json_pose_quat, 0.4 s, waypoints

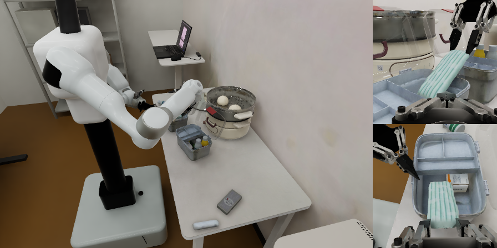R 426 55 138, -14 54 -83, 97 24 -1, 37. L 355 146 98, 79 -58 -19, -59 -81 0, 0. Camera 268 -931 822, 16 79 -59, 98 -20 0
{"right": {"position": [0.426, 0.055, 0.138], "rotation": [0.230, -0.590, -0.753, -0.177], "gripper": 0.037}, "left": {"position": [0.355, 0.146, 0.098], "rotation": [0.196, 0.732, -0.241, 0.606], "gripper": 0.000}}

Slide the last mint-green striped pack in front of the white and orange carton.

{"right": {"position": [0.401, 0.124, 0.072], "rotation": [0.307, -0.580, -0.724, -0.212], "gripper": 0.024}, "left": {"position": [0.355, 0.148, 0.095], "rotation": [0.193, 0.736, -0.242, 0.602]}}
